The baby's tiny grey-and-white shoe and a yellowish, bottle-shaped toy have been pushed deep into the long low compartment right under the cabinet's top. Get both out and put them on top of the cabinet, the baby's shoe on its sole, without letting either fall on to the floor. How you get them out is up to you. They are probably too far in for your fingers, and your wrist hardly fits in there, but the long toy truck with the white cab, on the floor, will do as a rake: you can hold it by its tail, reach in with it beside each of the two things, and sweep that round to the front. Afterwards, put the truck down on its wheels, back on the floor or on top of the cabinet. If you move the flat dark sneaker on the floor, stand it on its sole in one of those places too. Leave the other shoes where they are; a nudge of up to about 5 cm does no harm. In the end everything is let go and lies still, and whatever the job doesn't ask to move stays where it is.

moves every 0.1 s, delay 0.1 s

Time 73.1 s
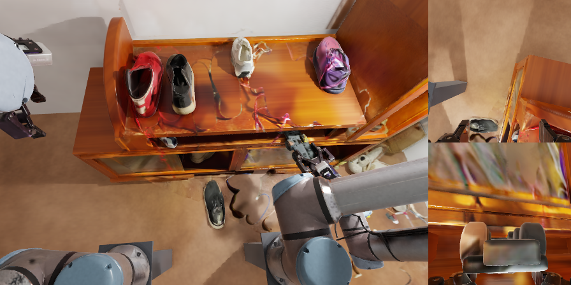C565 R598709342462522590408500461072 L407608311497600499472500596087

R502499503
R501499503501502501490
R501499504501502500490
R501499504501503500490
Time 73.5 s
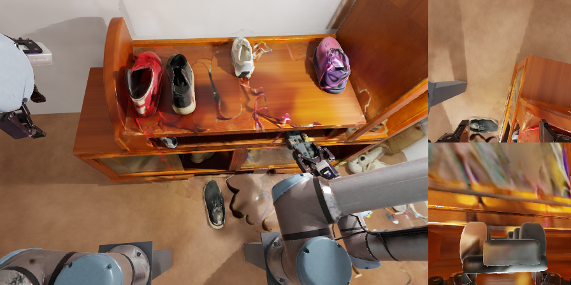C565 R599709343463522590407500462072 L407608311497600499472500596087

R501499504
R501499504
R501499504500502501490
R501500504500502501490
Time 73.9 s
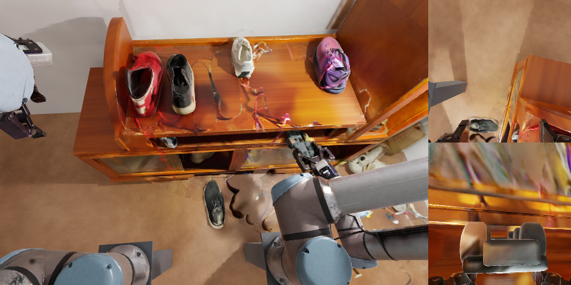C565 R599709344465521591407501464072 L407608311497600499472500596087

R501500504
R501500504500503500490
R501499503
R500499502
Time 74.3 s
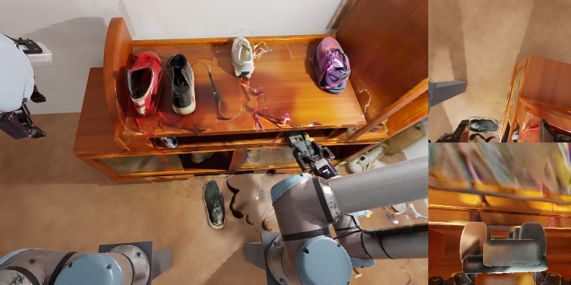C565 R600709345467521592406500466072 L407608311497600499472500596087

hold
hold
hold
hold
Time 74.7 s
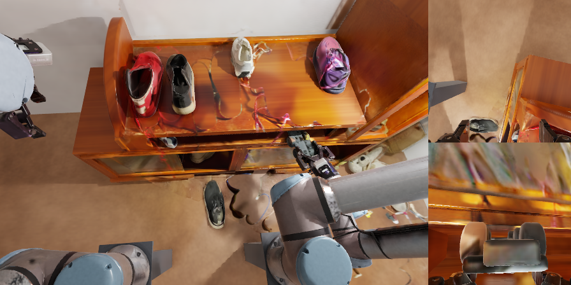C565 R600709345468521592406501467072 L407608311497600499472500596087

hold
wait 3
R501500505501501501490
R501499510501503501490
R501499514501504501490
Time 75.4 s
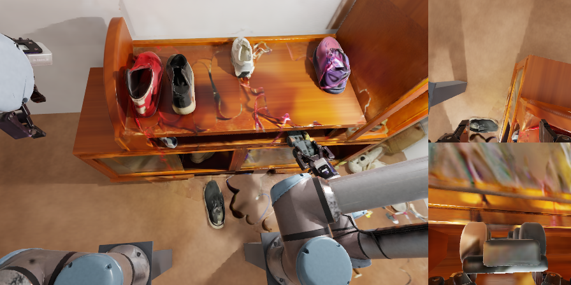C565 R600709346468521593405500468072 L407608311497600499472500596087

R501499516501505500490
R500499518501504500490
R498499519501504500490
R497499521
